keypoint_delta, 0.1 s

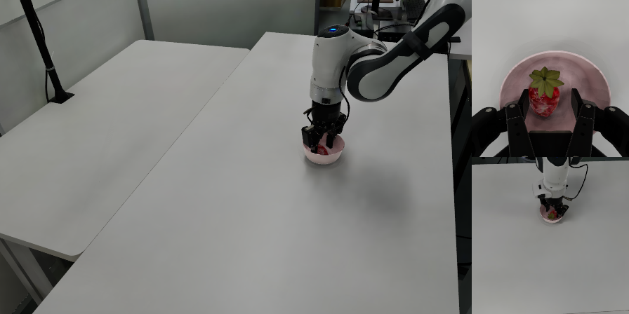R 202 699 891, -1 100 0, 85 0 53, 56. Camera 727, -4 62 78, 100 6 0

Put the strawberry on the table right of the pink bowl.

R501506502504501502497501497
